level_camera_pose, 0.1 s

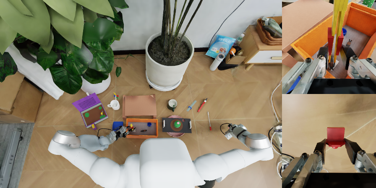R 798 1421 309, 39 87 30, -61 0 79, 37. L -108 1340 293, 68 52 51, 60 -1 -80, 22. Camera 1506, -2 91 41, 100 2 0
R699855327539587530439500579037 L473835323568552551560499420022

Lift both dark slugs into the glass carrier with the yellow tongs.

R700855327539587530439500579000 L472831323568553551560500420015
